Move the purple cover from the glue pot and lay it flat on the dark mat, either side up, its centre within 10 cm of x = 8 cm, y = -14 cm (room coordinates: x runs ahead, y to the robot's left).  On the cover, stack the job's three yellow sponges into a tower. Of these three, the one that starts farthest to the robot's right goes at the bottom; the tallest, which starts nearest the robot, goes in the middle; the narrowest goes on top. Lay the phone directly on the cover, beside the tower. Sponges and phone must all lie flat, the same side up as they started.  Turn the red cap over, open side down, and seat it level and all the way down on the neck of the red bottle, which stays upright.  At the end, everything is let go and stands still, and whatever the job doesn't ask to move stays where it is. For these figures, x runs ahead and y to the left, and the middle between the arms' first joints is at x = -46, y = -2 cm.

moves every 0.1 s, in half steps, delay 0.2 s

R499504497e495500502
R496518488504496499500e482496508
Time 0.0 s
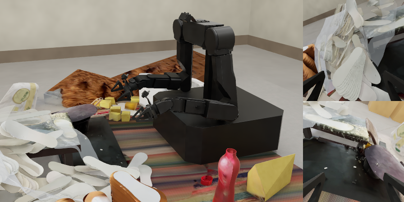C520 R449676737414539467455472585099e552669798 L483670633411533469479529593100e602668652

R490534475513492500500e461494514
R482552472522490499500e438486525
R478570477528488499500e423480532
R478584484535488504500e413472535
R474596501542488507500e409466535
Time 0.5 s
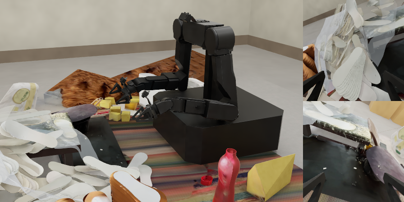C520 R446681732414540468453464580099e542666801 L483670633411533469479529593100e602668652

R472602524550486507500e406458539
R467600556555490511500e406450539
R462590584560490517500e407442539
R457580608562490522500e414438537
R452564629562492524500e424438535
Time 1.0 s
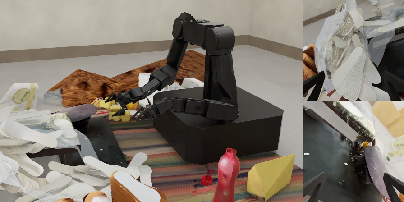C520 R439698736412540475454435560099e523658809 L483670633411533469479529593100e602668652

R450546641560492523500e435438532
R451526644556492522500e446440532
R455510637550494522500e456446527
R461498620542494519500e467454522
R473498592533494514500e478466515
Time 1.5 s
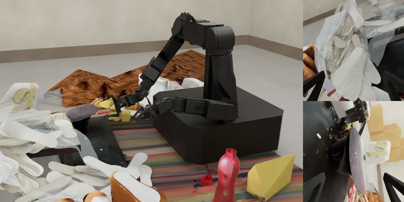C520 R428706763405527484470407522099e507644816 L483670633411533469479529593100e602668652

R483498560521498507500e486478510
R493502531512500502500e494490504
R498502512
R499502510
R498502512
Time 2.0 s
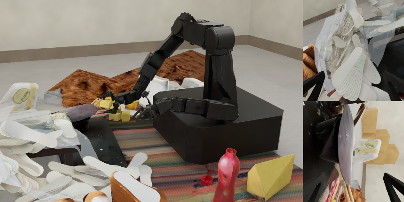C520 R423705777403521485478403504099e502638819 L483670633411533469479529593100e602668652

R498502512
R498502512
R497502509
R497500509
R498500506
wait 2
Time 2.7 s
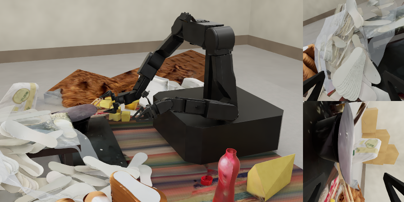C520 R423705778403521486478402503099e502638819 L483670633411533469479529593100e602668652

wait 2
R487506502
R471512503
R445522506
R432530495499502497500
R434526487
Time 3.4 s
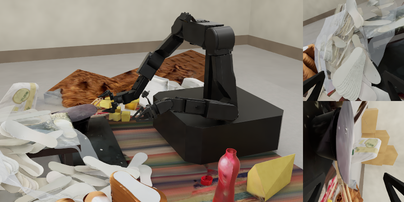C520 R419706782403521485478402500099e501638817 L483670633411533469479529593100e602668652

R443518494499506502500
R462516499500506500500
R477514498499506497500
R492508493496504499460
R497506490496504501460
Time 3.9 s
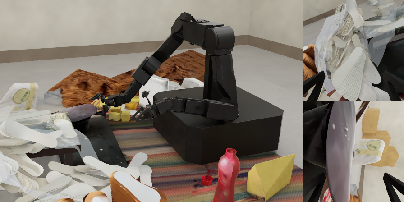C520 R405711781404522485478402499099e495642804 L483670633411533469479529593100e602668652

R502506484496500499460
R503506480496500499460
R502502482496500501460
R500502481494500500467
R502504484496500499486
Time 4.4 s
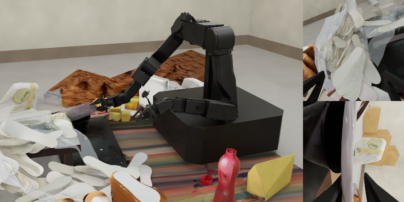C520 R405711782403522487478402499014e495642802 L483670633411533469479529593100e602668652

R502502488498500499493
R500502494498500499493
R501502496500500500493
R501502496
R501502496
hold
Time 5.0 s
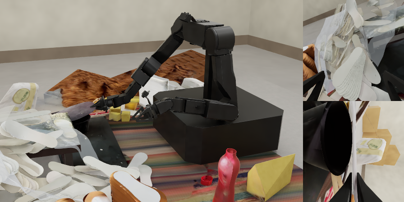C520 R405711780403522487478402501008e495643802 L483670633411533469479529593100e602668652

hold
R514494503500498506493
R526488511500498513493
R567486526502492518493
R605490539503490520493
R627490549504484512493
R631496543503482503493
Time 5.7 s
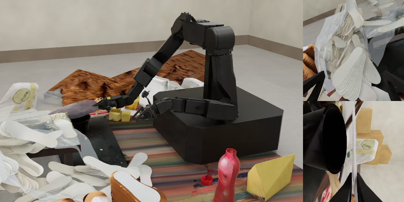C520 R412708780402510484490401501008e499644805 L483670633411533469479529593100e602668652

R636496506500468500493
R635504474501458496493
R605504427502446494493
R574504401503438492493
R543502390504440495493
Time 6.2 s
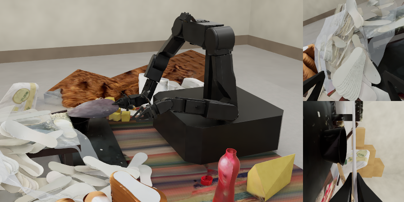C520 R446709777412508454493400496008e509642821 L483670633411533469479529593100e602668652

R521498388505444498493
R498512397511454493493
R491532401515464488493
R480538419517474489493
R471540439520482490493
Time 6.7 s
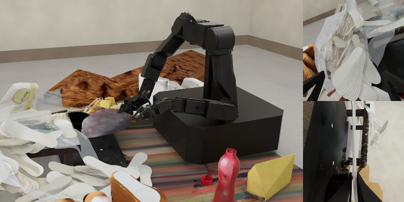C520 R453712751441518421489402486008e504640817 L483670633411533469479529593100e602668652

R473532463519488494493
R478520477511490498493
R489514496507496498518
R491512507506502500518
R497518509507500498539
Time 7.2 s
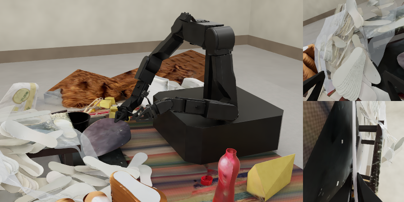C520 R449721736456533416484405472010e496642806 L483670633411533469479529593100e602668652

R497526509510500497527
R495536507512500496540
R495540507515500495528
R495544507515500495540
R495542509515500495527
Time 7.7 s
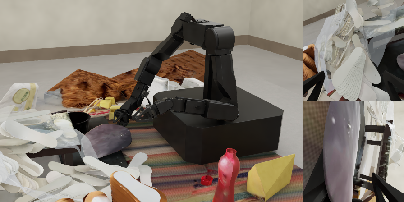C520 R449726736457539419481408466066e496643803 L483670633411533469479529593100e602668652

R494538511514502496515
R494526511510502497500
R492514512
R492504510
R492500510
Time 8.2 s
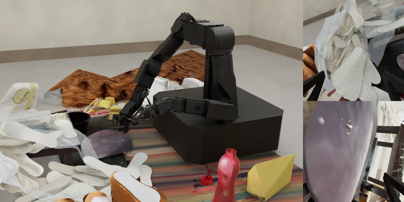C520 R449735736459548423476412458099e496645797 L483670633411533469479529593100e602668652

R494500511
R495500509
R494500511
R495500509
R495500509
R497500508
R497500508
hold
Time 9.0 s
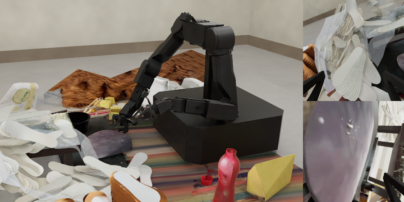C520 R448735736459549423476413457099e496645798 L483670633411533469479529593100e602668652

R510498520
R520494539
R539484582499508496500
R559480608498516489500
R562468605492534474500
R549454583486550463500
R539430552479552465500
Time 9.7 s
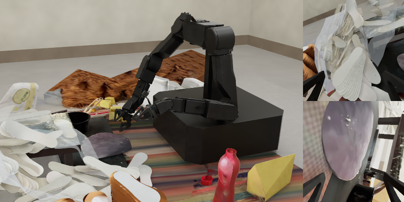C520 R452732754452551429468414460099e498639811 L483670633411533469479529593100e602668652

R537430545479552465500
R543438553481552464500
R540440561484554467500
R541448557484554467500
R545458552482552466500
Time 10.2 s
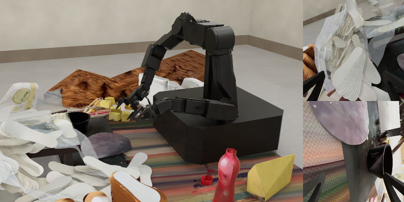C520 R457719774437561453430428500099e505625833 L483670633411533469479529593100e602668652

R551476548482552466500
R552486550485554465500
R557502548487554466500
R559508544486552467500
R563518544487554466500
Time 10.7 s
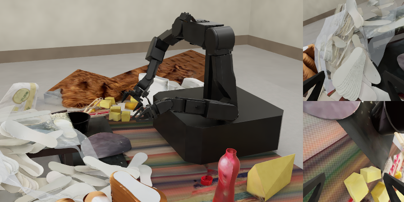C520 R466714791441577478425456549099e512616843 L483670633411533469479529593100e602668652

R562520547489554466500
R559518549488554468500
R558518552489556466500
R559520555489556466500
R554522557490554469500
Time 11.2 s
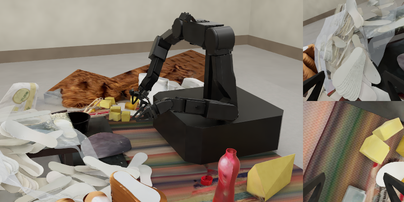C520 R481721803462592494453487587099e517615846 L483670633411533469479529593100e602668652

R558536565495538477500
R557548573503524486500
R553544561503514491500
R539534539503506497500
R523520512
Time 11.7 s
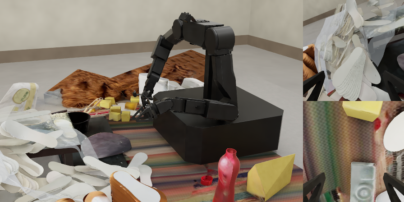C520 R494728815481598497486501599099e521614849 L483670633411533469479529593100e602668652

R518512498
R512506496
R511506498
R510506497
R505504498
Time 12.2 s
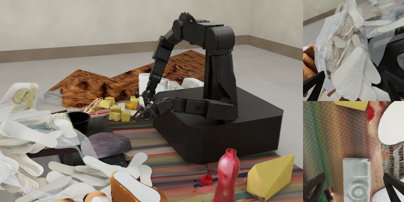C520 R497731819482598498487500599099e523615849 L483670633411533469479529593100e602668652

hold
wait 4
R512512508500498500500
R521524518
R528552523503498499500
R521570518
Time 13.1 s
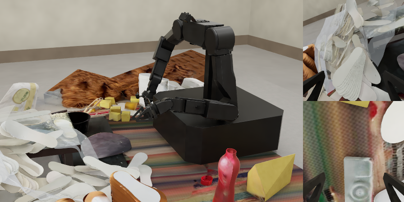C520 R499733819482598497487501599099e524617849 L483670633411533469479529593100e602668652

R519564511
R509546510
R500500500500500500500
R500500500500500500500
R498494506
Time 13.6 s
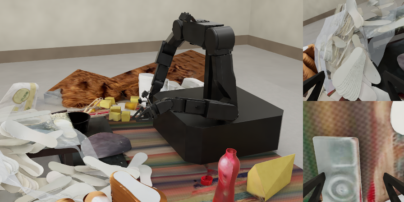C520 R502742820482598495487502599099e526623846 L483670633411533469479529593100e602668652

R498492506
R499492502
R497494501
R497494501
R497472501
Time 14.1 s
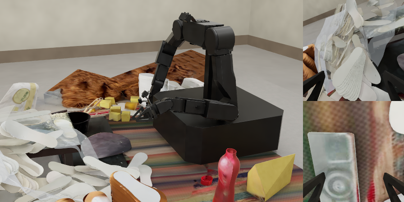C520 R502742821482598495487502599099e526622847 L483670633411533469479529593100e602668652

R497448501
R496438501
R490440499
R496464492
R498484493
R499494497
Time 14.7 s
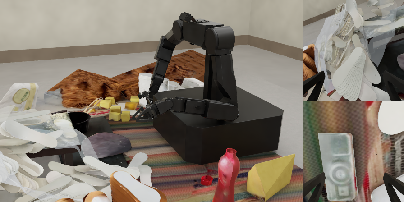C520 R502733821482598496486501599099e525615850 L483670633411533469479529593100e602668652

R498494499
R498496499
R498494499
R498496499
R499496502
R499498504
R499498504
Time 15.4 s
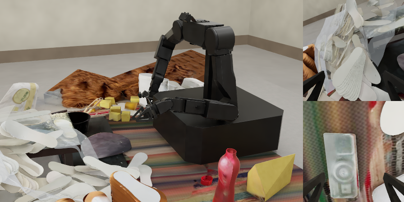C520 R502732820482598495486502599099e525614850 L483670633411533469479529593100e602668652

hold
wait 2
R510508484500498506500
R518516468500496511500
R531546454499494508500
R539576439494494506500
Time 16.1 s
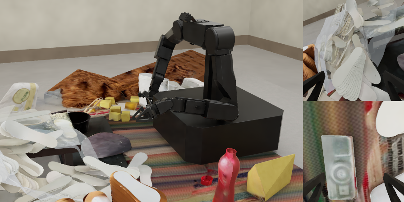C520 R501731822478598498486499599099e525615850 L483670633411533469479529593100e602668652

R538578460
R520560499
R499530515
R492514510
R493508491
